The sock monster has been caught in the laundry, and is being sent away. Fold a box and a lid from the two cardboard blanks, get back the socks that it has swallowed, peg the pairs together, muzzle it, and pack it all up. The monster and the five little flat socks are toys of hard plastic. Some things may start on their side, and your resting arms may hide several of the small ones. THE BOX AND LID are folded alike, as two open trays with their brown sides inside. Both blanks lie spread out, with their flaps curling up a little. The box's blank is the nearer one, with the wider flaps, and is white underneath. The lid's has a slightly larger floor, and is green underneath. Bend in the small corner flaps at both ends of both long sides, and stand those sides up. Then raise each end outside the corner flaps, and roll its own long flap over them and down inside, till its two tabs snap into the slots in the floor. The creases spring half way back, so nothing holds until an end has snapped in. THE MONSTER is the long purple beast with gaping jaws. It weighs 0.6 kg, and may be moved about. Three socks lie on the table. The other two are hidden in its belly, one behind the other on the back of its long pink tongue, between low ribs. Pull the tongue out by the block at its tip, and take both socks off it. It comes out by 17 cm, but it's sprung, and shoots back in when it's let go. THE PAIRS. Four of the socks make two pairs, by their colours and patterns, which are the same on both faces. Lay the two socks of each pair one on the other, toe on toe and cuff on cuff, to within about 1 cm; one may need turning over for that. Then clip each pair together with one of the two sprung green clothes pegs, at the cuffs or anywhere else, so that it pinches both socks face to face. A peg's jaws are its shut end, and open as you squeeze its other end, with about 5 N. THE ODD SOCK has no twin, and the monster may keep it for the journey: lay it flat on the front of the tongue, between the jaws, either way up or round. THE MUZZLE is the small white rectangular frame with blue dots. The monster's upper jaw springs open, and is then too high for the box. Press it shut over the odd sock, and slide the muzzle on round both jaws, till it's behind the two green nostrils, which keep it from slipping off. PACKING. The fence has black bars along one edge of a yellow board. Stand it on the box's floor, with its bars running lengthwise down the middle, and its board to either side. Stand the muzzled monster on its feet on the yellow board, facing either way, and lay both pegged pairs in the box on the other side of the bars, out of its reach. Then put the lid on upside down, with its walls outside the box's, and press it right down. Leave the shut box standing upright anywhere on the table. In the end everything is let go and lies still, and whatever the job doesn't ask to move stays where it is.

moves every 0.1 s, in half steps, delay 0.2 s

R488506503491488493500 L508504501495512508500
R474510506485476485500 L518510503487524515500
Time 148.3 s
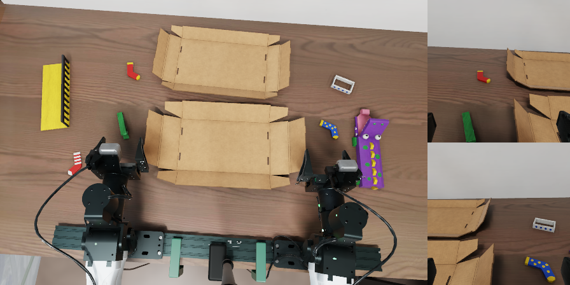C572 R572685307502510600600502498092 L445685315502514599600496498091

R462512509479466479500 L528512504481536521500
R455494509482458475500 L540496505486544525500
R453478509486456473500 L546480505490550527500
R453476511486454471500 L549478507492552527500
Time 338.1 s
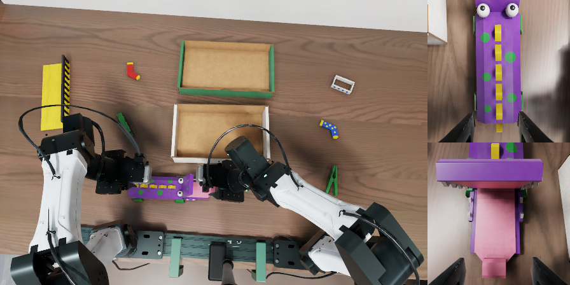C572 R500715290438578501502501600048 L452699291542591498497499400033

R509536491496502494500
R508528493
R508526493
R508526493
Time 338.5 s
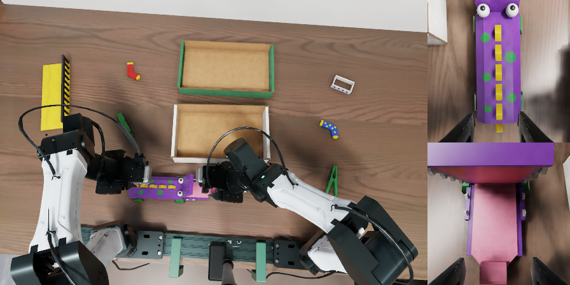C572 R500718290438579501503501600048 L452699291542591498497499400033

R508528493
R507524491
R508518493
R508514493
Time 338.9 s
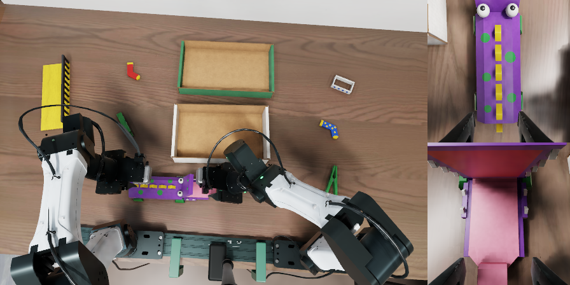C572 R500721290438579501503501600048 L452699291542591498497499400033

R508512493
R508512493
R506512494
R506510494
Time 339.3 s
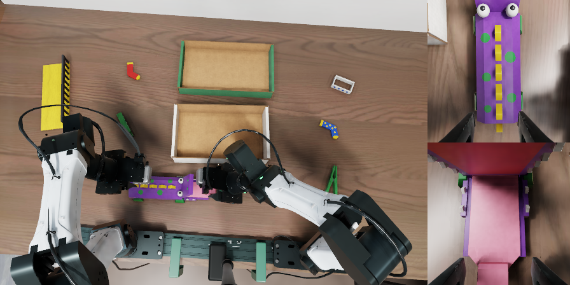C572 R500722289438579501503501600048 L452699291542591498497499400033

R508510493
R508510493
R508510493
R508510493
R508510493
R504508496
R502504498
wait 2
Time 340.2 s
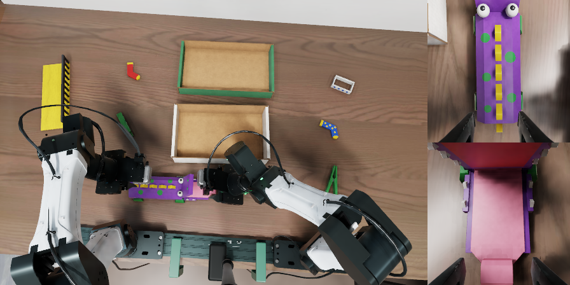C572 R501723289439579500503502600048 L452699291542591498497499400033

R500502500500502500460
R500502500502502500460
R500502500500500500475
R500500500500500498479
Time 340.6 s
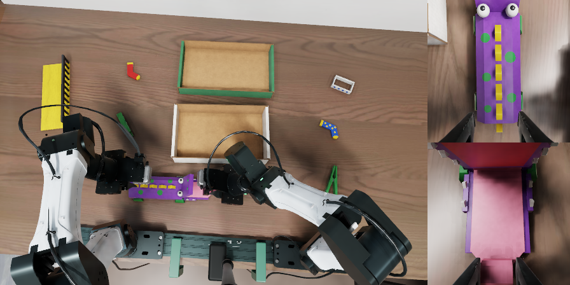C572 R501723289439579501504502600024 L452699291542591498497499400033

R500500500500500498479
R500500500500500498479
R528500500
R556500498
R580500495
R588500496
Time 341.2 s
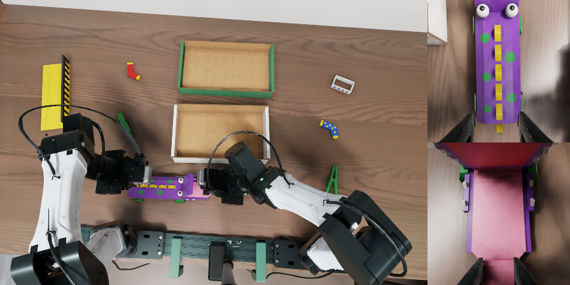C572 R502723289439579501504502600022 L452699291542591498497499400033

R588500496
R588500496
R588500496
R588500496506498502490
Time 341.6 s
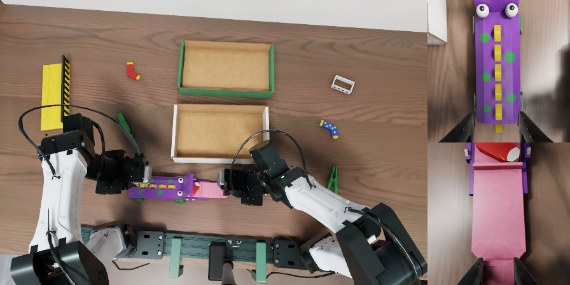C572 R515723288439579500504503600022 L452699291542591498497499400033

R580500499506496502490
R570498499506496500490
R556498502508494499490
R536496504508494499490
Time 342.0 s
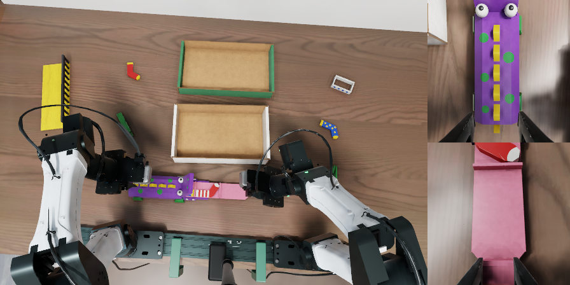C572 R529723287439579500505505600022 L452699291542591498497499400033

R530496504508494499490
R528496502
R528496500
R524494502
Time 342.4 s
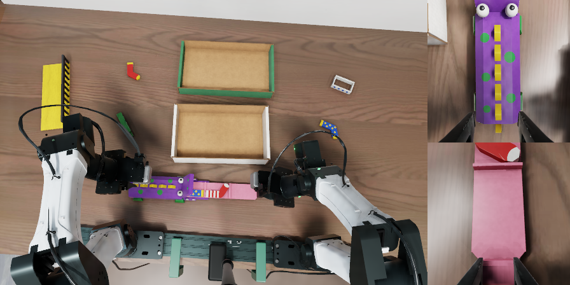C572 R535723287439579501505503600022 L452699291542591498497499400033

R522494503
R520494503
R520496503
R518496503
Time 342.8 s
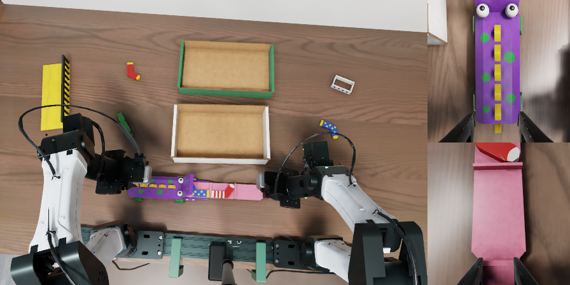C572 R539723287439579501505502600022 L452699291542591498497499400033

R512494503
R508494503
R504494504
R502494504
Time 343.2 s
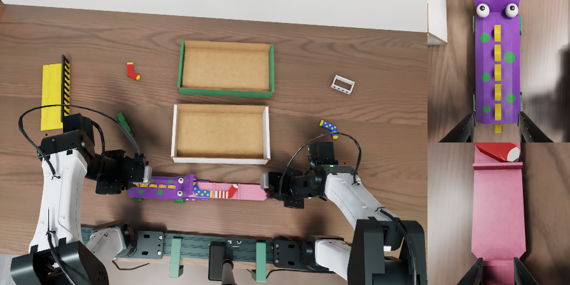C572 R541723287439579501505502600022 L452699291542591498497499400033

R502494504
R502494504
R502494504
R502494504
R502494504
R502496502
hold
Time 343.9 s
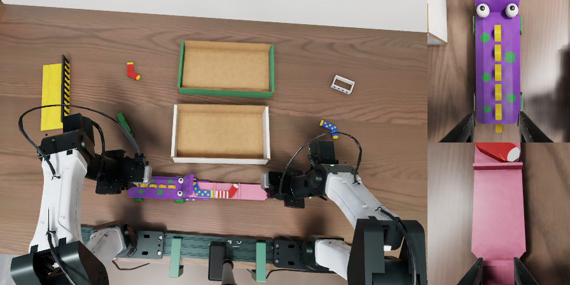C572 R542723287439579501504502600022 L452699291542591498497499400033

hold
hold
R498496502
hold
hold
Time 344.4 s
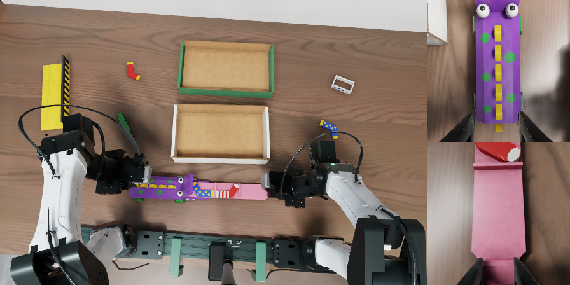C572 R542723287439579501504502600022 L452699291542591498497499400033

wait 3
L528492498
L556482494498502502500
L570476493
L576478495498494502500
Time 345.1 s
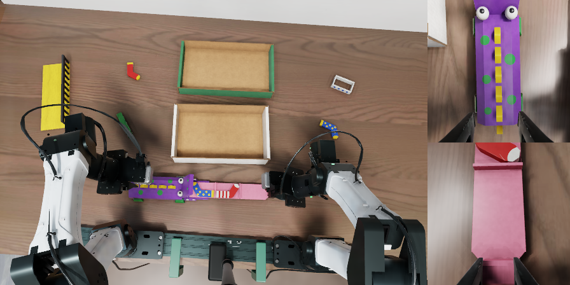C572 R542723287439579501504502600022 L454699290542591497495500400033

L580482495498490502500
L576486497496488502500
L576492497496486504500
L578498497496486506500
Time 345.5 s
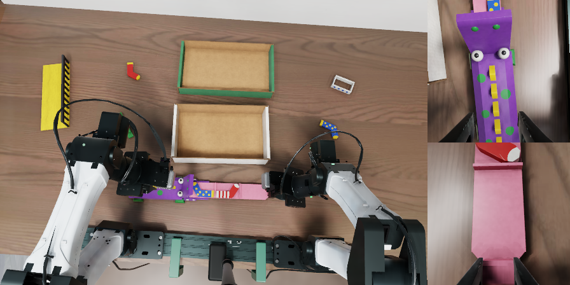C572 R542723287439579501504502600022 L467695288540592496489500401033

L572500497496484506500
L572504497495484508500
L574508499495484508500
L572510499497486508500
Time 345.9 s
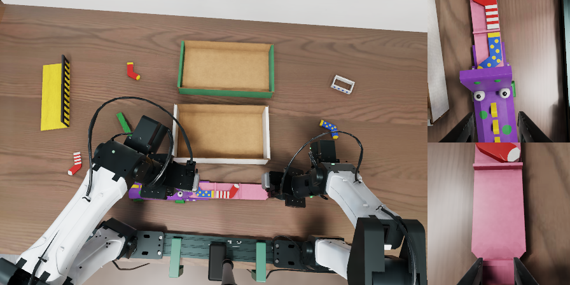C572 R542723287439579501503502600022 L481694287539592496489500401033

L568524501499486508500
L568536501499488510500
L562542500499488510500
L554548500499490510500
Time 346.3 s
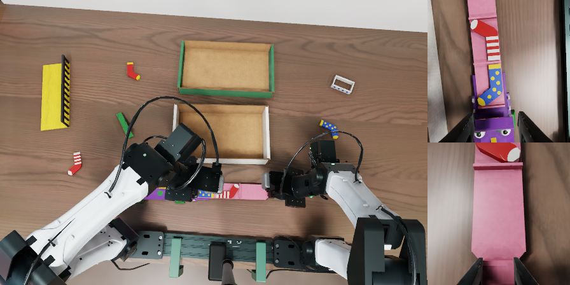C572 R542723287439579501503502600022 L494696285538592495490499401033

L548550503503490508500
L538552501501492508500
L528550498501494508500
L510540497499494510500
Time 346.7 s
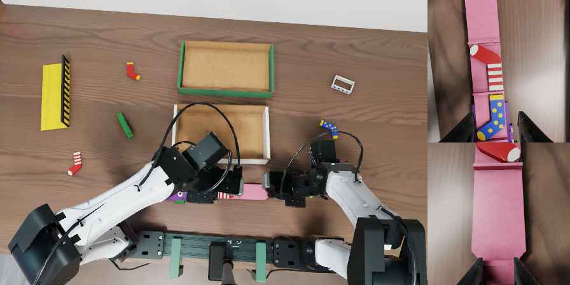C572 R542723287439579501503502600022 L505702285537593496491499400033

L500542496499496510500
L494542496501496508500
L492546497501498508500
L487546493499498510500
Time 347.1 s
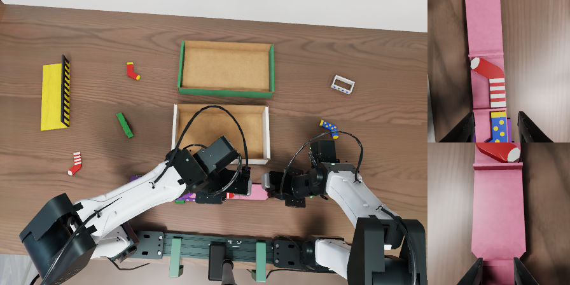C572 R542723287439579501503502600022 L509706286536593497493499400033

L489544493499498510500
L489544493501500508500
L489544493501500508500
L487542493499500508500
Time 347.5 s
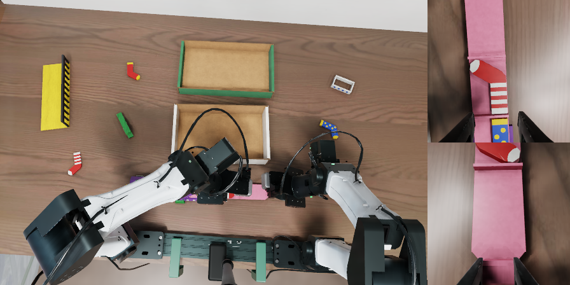C572 R542722287439579501503501600022 L509709286536593497494499400033

L485534493499500508500
L485528493501500508500
L487524493501500508500
L488524495501500508500
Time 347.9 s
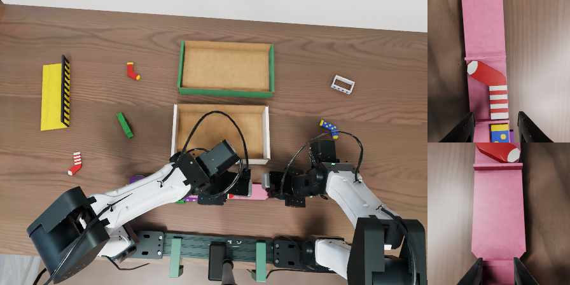C572 R542722287439579501503501600022 L509712286536593497494499400033

L488524495501500508500
L488522495501500508500
L488524495501500508500
L488522495501500508500
L488522495501500508500
L490522495501500508500
L490522495500500506500
L490522495500500506500
L488522495501500508500
L488524495501500508500
L488524495501500508500
L488522495501500508500
L488522495501500508500
L488522495501500508500
L488522495500500506500
L488522495500500506500
L490520495498500506500
L492518497
L494516496
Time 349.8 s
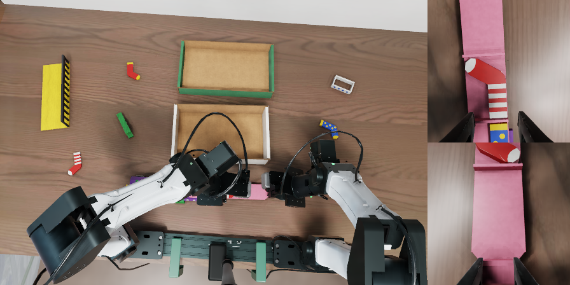C572 R542722287439579501503501600022 L509713285535594497494499400033

L494514496
L494512496
L494514496
L496526498500498504500
L496538498500496504500
L494544496500494506500
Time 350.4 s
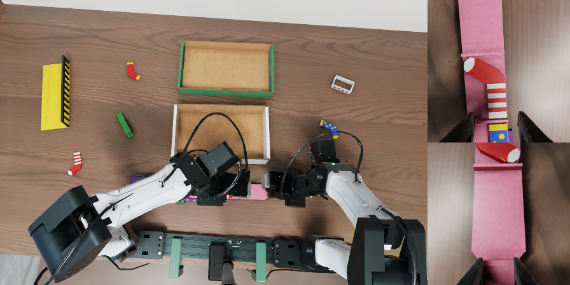C572 R542722287439579501503501600022 L509713285535594497494499400033

L489544493499496508500
L490538495498496506500
L490536495498498506500
L490534495
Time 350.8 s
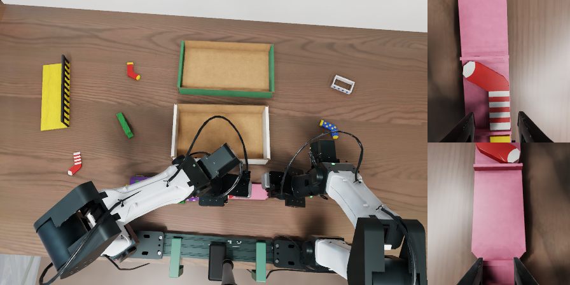C572 R542722287438579501503501600022 L510717286535594498495499400033

L490532495
L490532495
L490526495
L488522495
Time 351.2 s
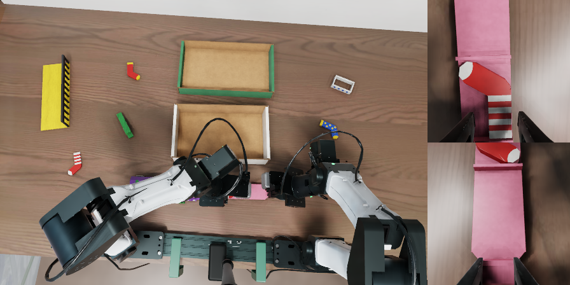C572 R542722287438579501503501600022 L510720286535594498496499400033

L490518495
L490516495
L490516495
L490516495
L490516495
L490516495
L492512497
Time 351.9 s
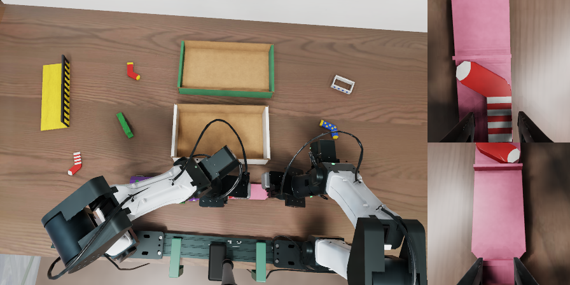C572 R542722287438579501503501600022 L510722286534594497496499400033

L496506498
hold
hold
hold
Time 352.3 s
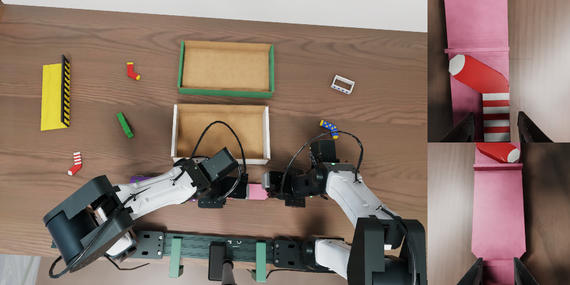C572 R542722287438579501503501600022 L508723285533595497496499400033

L500502500500500500467
L500502500500500500467
L500502500500500500483
L498502500500500500483
L498502500500500500483
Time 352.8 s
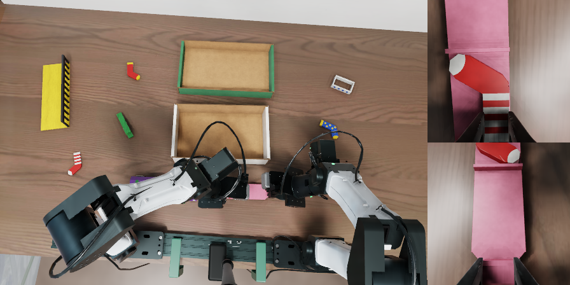C572 R542722287438579501503501600022 L509723285533594498496499400018

L498488498
L498474498
L500434500500496500490
L506394504502492498490
L519382545506480494490
L544386589511468487490
L545422607509466489490
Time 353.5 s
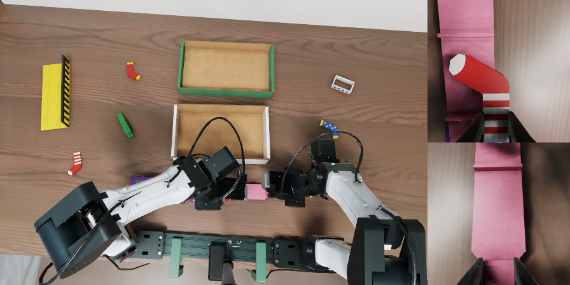C572 R542722287438578501503501600022 L506716283528596495498495400018

L531460606504466496490
L521486599500470500490
L515486573500478500490
L517482575502478498490
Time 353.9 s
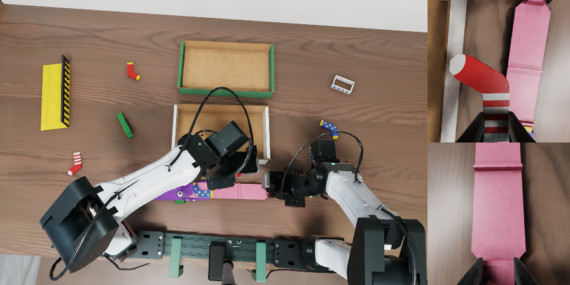C572 R542722287438578501503501600022 L513706298532595503513498401018

L522480583502478496490
L523482599504474498490
L515484577502480498490
L515484575502478498490
